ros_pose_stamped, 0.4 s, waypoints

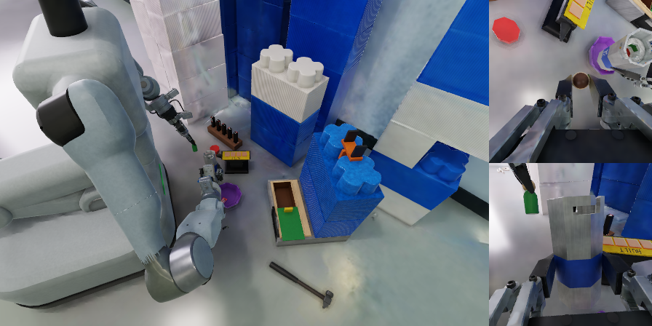R 252 33 160, 24 91 -33, 97 -22 11, 52. L 203 151 209, 40 -39 -83, 5 -89 45, 19. Camera 160 -642 1022, 21 58 -79, 94 -35 0
right_pose: {position: {x: 0.2525, y: 0.0332, z: 0.1603}, orientation: {x: -0.616, y: -0.533, z: -0.480, w: 0.326}}
right_gripper: {position: 0.0520}
left_pose: {position: {x: 0.2028, y: 0.1514, z: 0.2088}, orientation: {x: 0.954, y: 0.071, z: 0.191, w: 0.221}}
left_gripper: {position: 0.0193}

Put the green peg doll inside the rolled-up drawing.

right_pose: {position: {x: 0.2524, y: 0.0332, z: 0.1601}, orientation: {x: -0.615, y: -0.533, z: -0.480, w: 0.326}}
right_gripper: {position: 0.0116}
left_pose: {position: {x: 0.1958, y: 0.1140, z: 0.2577}, orientation: {x: 0.928, y: -0.152, z: 0.255, w: 0.224}}
left_gripper: {position: 0.0134}
